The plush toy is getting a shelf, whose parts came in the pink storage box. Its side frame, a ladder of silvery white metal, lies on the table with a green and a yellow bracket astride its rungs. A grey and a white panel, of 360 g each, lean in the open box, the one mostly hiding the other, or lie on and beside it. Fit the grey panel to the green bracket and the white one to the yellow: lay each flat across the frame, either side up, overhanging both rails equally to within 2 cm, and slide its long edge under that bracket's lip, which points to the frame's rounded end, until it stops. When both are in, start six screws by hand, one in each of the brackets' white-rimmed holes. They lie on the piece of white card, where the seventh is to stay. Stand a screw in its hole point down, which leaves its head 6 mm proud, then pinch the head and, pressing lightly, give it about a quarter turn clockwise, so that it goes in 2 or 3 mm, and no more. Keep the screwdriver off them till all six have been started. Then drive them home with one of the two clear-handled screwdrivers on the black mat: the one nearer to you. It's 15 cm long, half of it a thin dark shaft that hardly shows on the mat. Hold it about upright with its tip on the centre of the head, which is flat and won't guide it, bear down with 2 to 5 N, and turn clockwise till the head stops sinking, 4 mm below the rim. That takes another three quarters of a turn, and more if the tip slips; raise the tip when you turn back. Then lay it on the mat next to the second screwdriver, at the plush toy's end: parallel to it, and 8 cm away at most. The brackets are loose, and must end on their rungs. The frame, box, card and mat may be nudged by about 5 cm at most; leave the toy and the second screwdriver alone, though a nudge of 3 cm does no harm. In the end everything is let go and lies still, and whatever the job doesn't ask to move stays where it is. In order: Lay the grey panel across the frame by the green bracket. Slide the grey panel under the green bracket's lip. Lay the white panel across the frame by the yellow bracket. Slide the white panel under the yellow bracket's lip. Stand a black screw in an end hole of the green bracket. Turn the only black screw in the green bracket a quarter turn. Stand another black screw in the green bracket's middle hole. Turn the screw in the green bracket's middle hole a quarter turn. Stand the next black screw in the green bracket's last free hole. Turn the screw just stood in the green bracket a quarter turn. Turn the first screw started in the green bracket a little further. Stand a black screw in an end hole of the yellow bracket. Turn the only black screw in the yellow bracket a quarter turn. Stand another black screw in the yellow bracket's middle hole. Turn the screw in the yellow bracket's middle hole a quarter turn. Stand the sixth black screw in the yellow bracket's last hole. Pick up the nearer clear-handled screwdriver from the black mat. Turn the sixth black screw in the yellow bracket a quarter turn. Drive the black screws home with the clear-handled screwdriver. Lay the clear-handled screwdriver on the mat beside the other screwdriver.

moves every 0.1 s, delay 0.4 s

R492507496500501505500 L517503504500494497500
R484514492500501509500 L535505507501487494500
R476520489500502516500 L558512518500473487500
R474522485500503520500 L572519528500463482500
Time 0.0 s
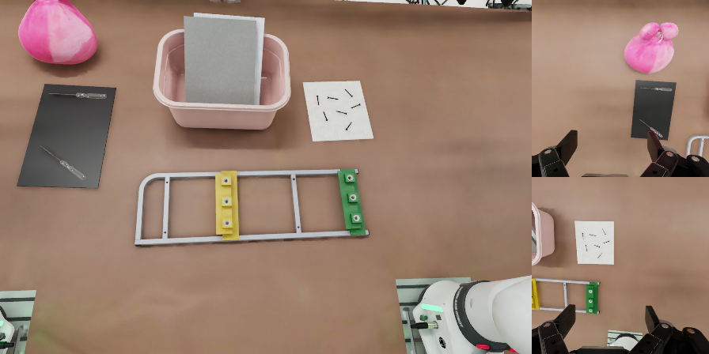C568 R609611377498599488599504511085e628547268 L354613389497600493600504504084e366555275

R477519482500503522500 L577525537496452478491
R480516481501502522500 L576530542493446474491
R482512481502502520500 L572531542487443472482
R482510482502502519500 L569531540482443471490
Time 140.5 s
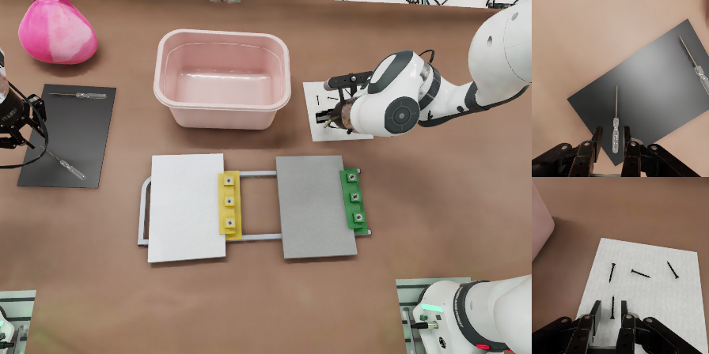C568 R566712382485585551596500527025e613567304 L391690341500600500557500582027e368547253

R500506500
R499503501
R498501502
R498499502
R499499502
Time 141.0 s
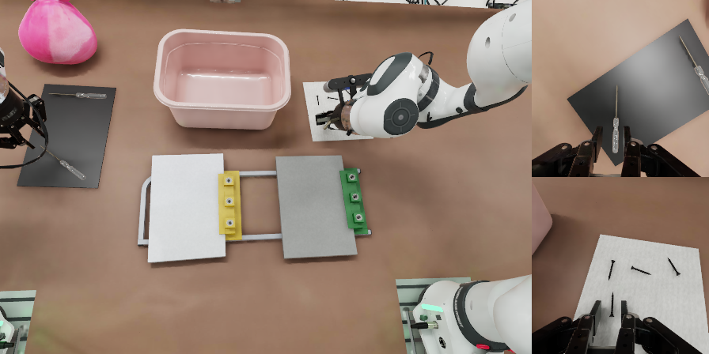C568 R567714382486585550596501527025e614568305 L391690341500600500557500582027e368547253

hold
hold
hold
hold
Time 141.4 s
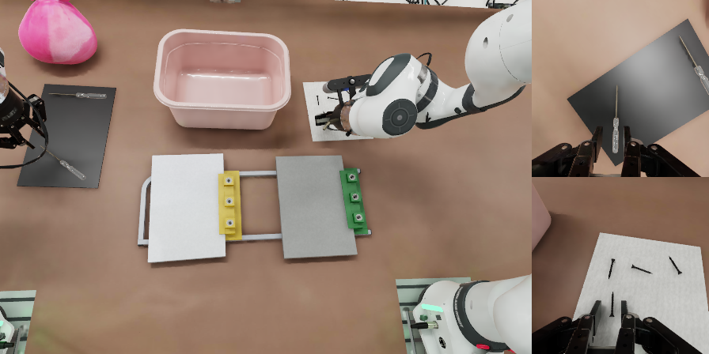C568 R566715382485585550596501527025e614568306 L391690341500600500557500582027e368547253

hold
R500501499500500500475
R500501499500500500475
R500501499500500500475
R500501500500501500490
R500500500500501500495
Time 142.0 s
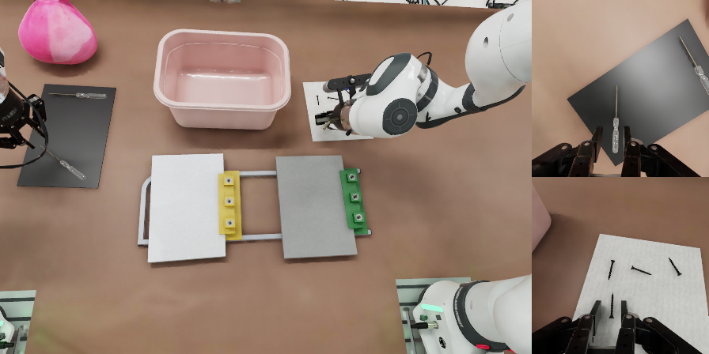C568 R566715382485585550596501527025e614569306 L391690341500600500557500582027e368547253

R500500500500500500495
R498489498500500499495
R496477496
R484461486504490492495
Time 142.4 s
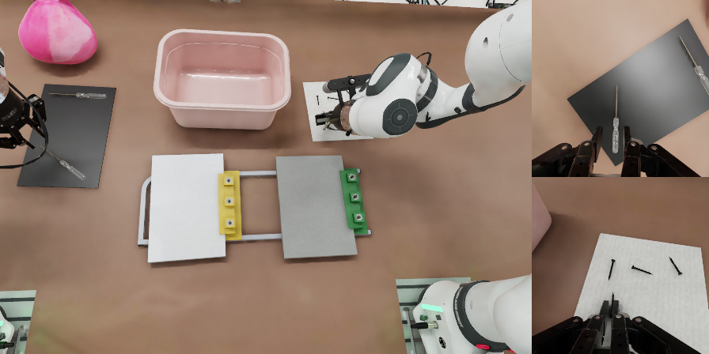C568 R566715382485585550596501527006e613568306 L391690341500600500557500582027e368547253

R473445475508479485495
R462440461514463473495
R457441451517453466495
R473455459514464472495
R478465459515462467495
R481472461516457461495
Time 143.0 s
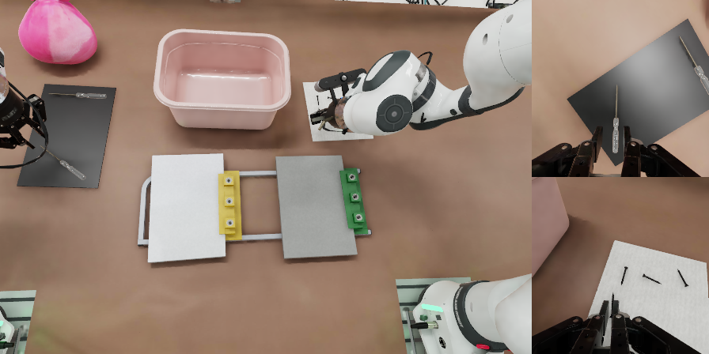C568 R560709381486585551592492539006e611565301 L391690341500600500557500582027e368547253

R477476460518451453495
R471477456519448449495
R467478455519448447495
R467480454518448445495
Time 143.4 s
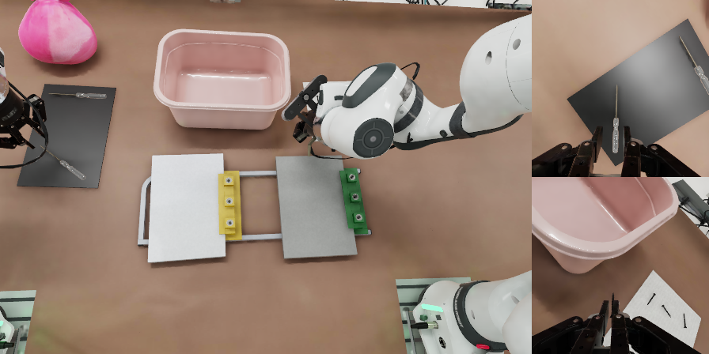C568 R545697369486580559559459570006e606558287 L391690341500600500557500582027e368547253

R468482455517450442495
R468484456517451441495
R467488456516454441495
R464493456515457441495
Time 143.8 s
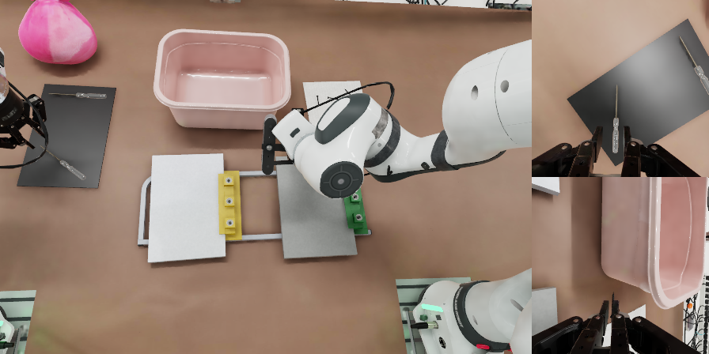C568 R530692357490571569478430568005e601556278 L391690341500600500557500582027e368547253

R462500457513463445495
R458506459511468449495
R458515463507478461495
R460521466504486471495
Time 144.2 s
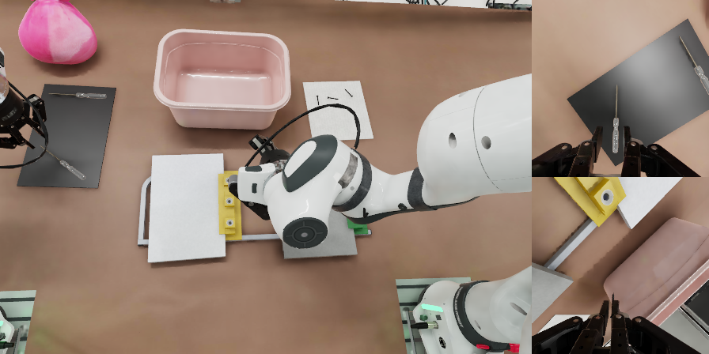C568 R517688343491562578416453528005e595556272 L391690341500600500557500582027e368547253

R471527476501494482495
R480530484500498489495
R492527494499501492495
R500521499499502493495
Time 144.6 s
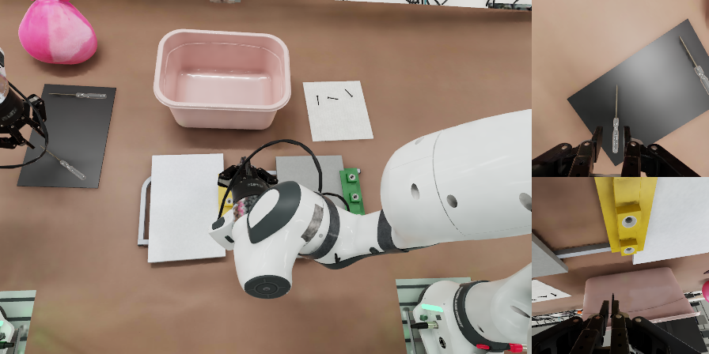C568 R505688331492556582401487498005e588559269 L391690341500600500557500582027e368547253

R503512502500502494495
R505506501500501495495
R505501501500501496495
R505499501500501496495
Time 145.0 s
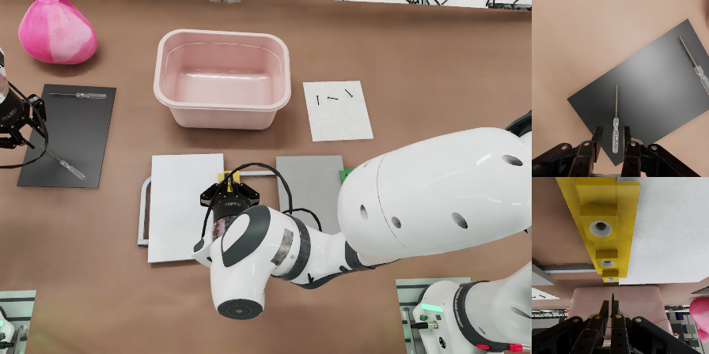C568 R498696325492556582400496494005e580566270 L391690341500600500557500582027e368547253

R505499501500501496495
R505499501500501496495
R505499501500501496495
R505499500500501496495
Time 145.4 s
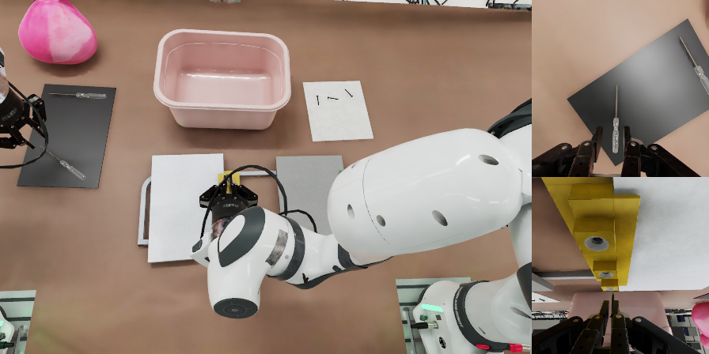C568 R497699325493556582400497494005e578568271 L391690341500600500557500582027e368547253

R504499500500501497495
R503499499
hold
hold
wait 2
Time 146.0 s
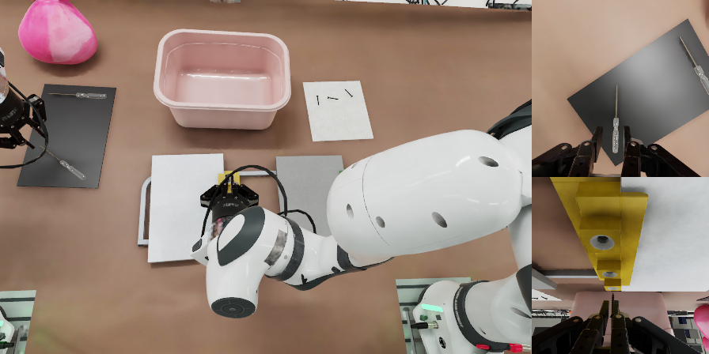C568 R498699326496556582400500495005e577568271 L391690341500600500557500582027e368547253

hold
hold
R500499502
R499500504
R499500504
R499500503
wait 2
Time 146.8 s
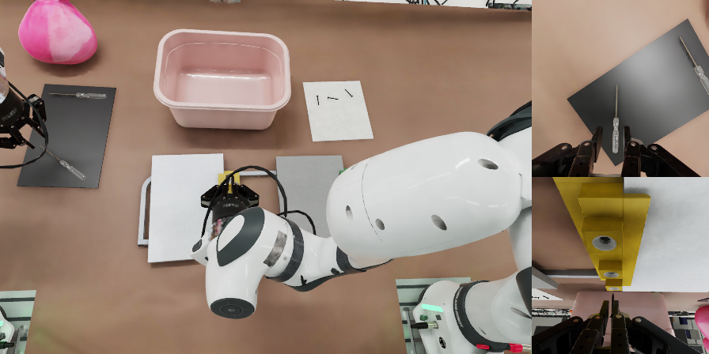C568 R499699326496556583400500495005e577568270 L391690341500600500557500582027e368547253

hold
R499503500
R499506500
R499508500
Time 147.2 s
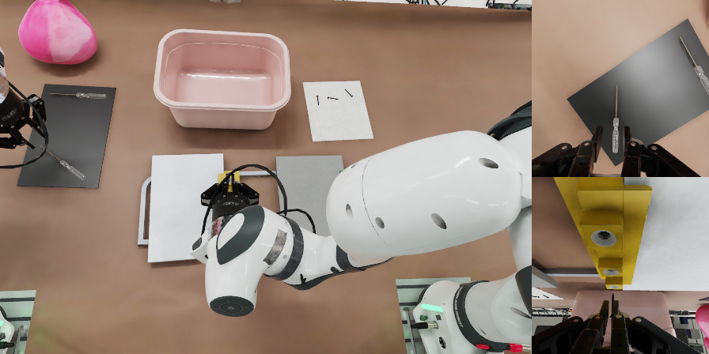C568 R499698326496556583400500495005e577568270 L391690341500600500557500582027e368547253

R499511500
R499513500
R498514500
R497514501
R496513501
R496511501
R496511501
R497510501500499502530
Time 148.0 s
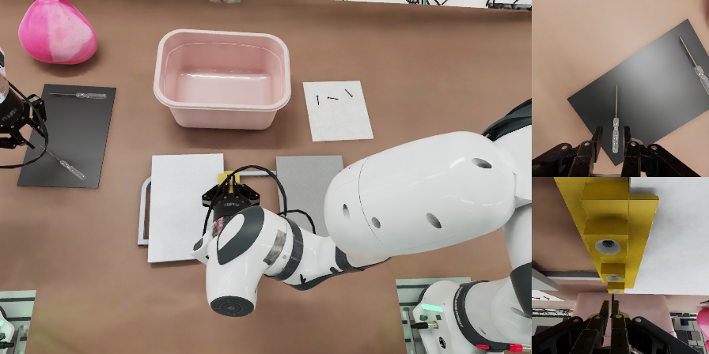C568 R499700326497557582400501496005e577569271 L391690341500600500557500582027e368547253

R497508501500499502530
R497506501500499502530
R497503500500499502520
R497498500500499502507
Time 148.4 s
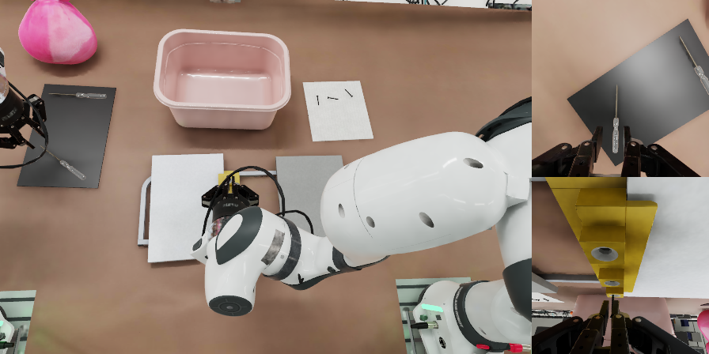C568 R499702326497557582400502496005e576570271 L391690341500600500557500582027e368547253

R496493500
R497492501491499502500
R497492501481499501500
R500492503468499500500
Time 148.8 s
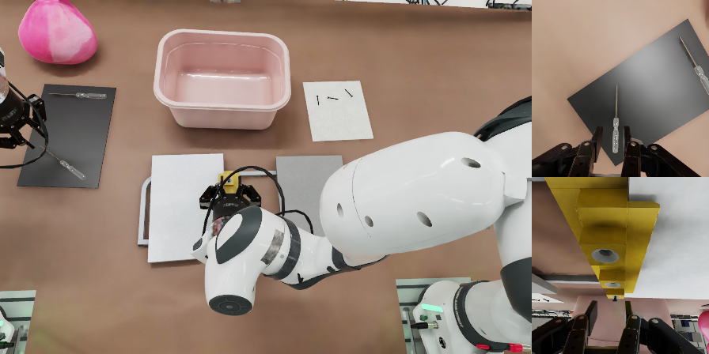C568 R499702327498557582400502496036e576569271 L391690341500600500557500582027e368547253

R502489506460499500500
R502488507459499500500
R501490505461499501500
R500497500465500501500
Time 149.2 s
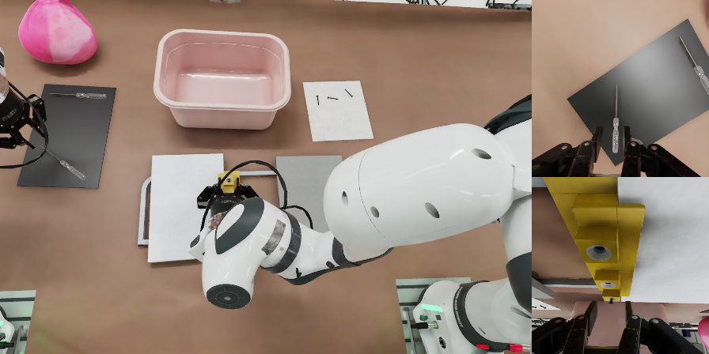C568 R498703326498569572400502496036e580568274 L391690341500600500557500582027e368547253

R499503495468500500500
R497506492472500500500
R495509492475499500500
R495511493479500499500
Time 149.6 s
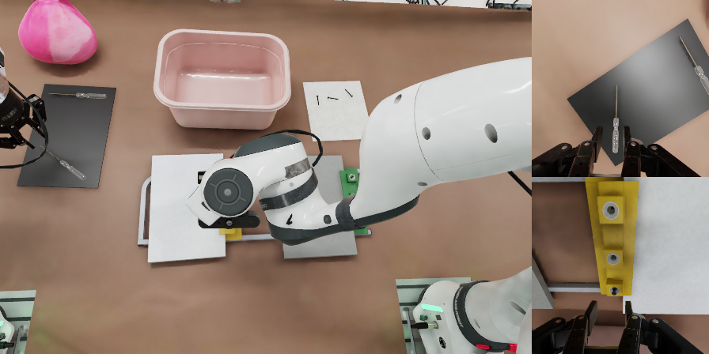C568 R499699329499593536400501495036e589564282 L391690341500600500557500582027e368547253

R495511494483500499500
R495513495489501499486
R495515495493501499486
R496514495496501499487e498513515
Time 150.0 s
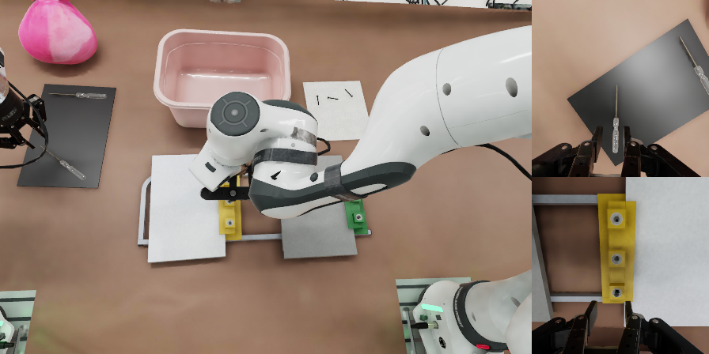C568 R500699328499599510400499494036e593565289 L391690341500600500557500582027e368547253

R497512494497500499500
R497509496
R499507500
R499505501
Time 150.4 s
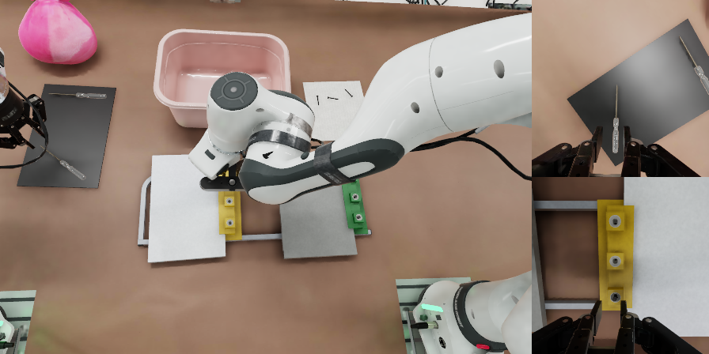C568 R499702328499600503400499494023e593568293 L391690341500600500557500582027e368547253

R499504502
R499504502
R499504502
R499504501
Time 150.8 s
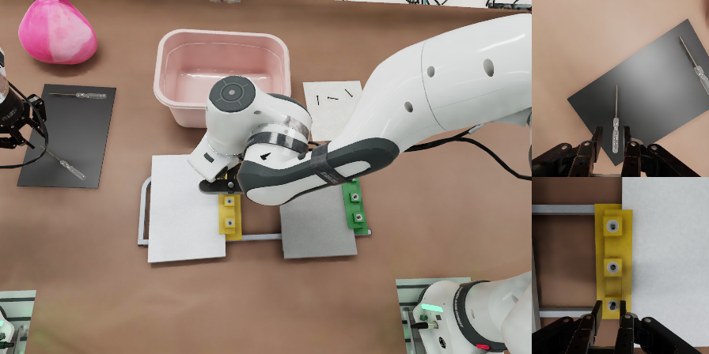C568 R499704327499600501400499494023e592569295 L391690341500600500557500582027e368547253

R500503501
R500503501
hold
hold
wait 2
